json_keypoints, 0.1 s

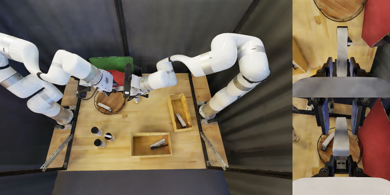R 64 56 281, 18 70 -69, 98 -6 19, 23. L 56 105 332, 15 -35 -93, 98 -6 18, 35. Camera -328 -60 1002, 43 -1 -90, -4 -100 0
{"right": {"points": [42.7, -28.0, 364.6, 43.2, 57.2, 277.4, 85.0, 54.5, 285.3]}, "left": {"points": [38.5, 146.9, 443.2, 83.0, 103.4, 336.9, 29.4, 106.7, 327.2]}}

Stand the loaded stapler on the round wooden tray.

{"right": {"points": [43.1, -28.6, 362.7, 54.4, 55.9, 277.6, 74.0, 54.6, 281.3]}, "left": {"points": [38.7, 141.8, 439.9, 84.8, 105.9, 331.3, 28.8, 109.6, 321.3]}}
